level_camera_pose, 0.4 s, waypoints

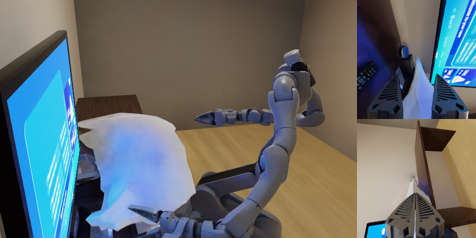R 107 640 1754, -97 15 21, 14 99 -5, 0. L -165 754 955, -94 12 33, -11 -99 4, 119. Base. Camera 792, 0 34 94, 100 0 0
R527660688403515521514599495000 L459688489406512533489401504119 B500500500

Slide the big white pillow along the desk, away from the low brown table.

L456690490406511534490401504119
